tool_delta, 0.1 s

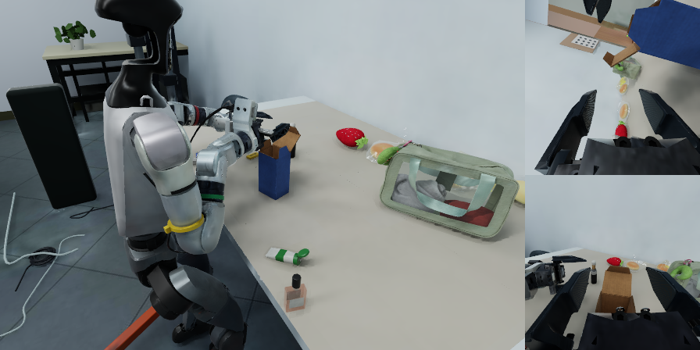R 26 281 736, 63 -10 77, 77 -10 -63, 81. L 16 341 853, 82 -7 -57, -8 97 -25, 60. Camera 483, 0 50 86, 100 0 0

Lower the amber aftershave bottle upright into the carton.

R505499512517491487501 L494502503509491489501
